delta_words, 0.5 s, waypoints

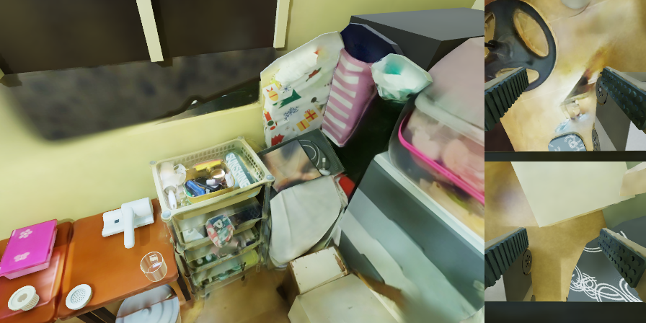R 447 853 -6, 3 98 22, 100 -3 1, 76. L -431 908 -104, -1 98 22, 100 0 3, 76. Base. Head 0 42. Camera 665, 0 67 74, 100 -1 0

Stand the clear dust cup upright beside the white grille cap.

R right 0 L right 0 B525502487
